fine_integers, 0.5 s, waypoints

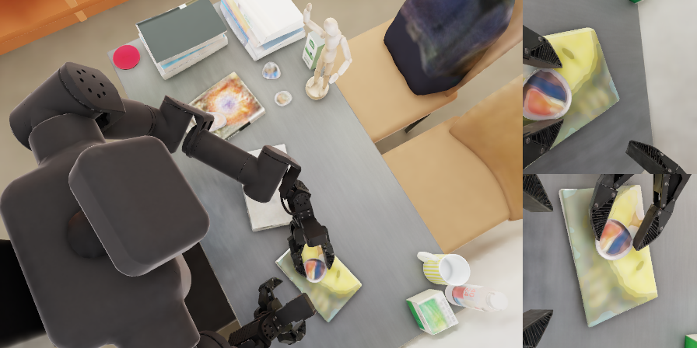R 200 -266 48, 47 1 -88, 2 -100 0, 108. L 297 -225 31, -14 -81 -57, -98 17 0, 64. Camera 175 -134 1057, 11 20 -97, 88 -48 0
20008,-26626,4750,-30435,-392,-7683,10800,29662,-22492,3087,14720,-17549,7671,6386

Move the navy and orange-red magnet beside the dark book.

20018,-26632,4765,-30438,-390,-7680,10800,29045,-19053,8992,14733,-17560,7668,4646
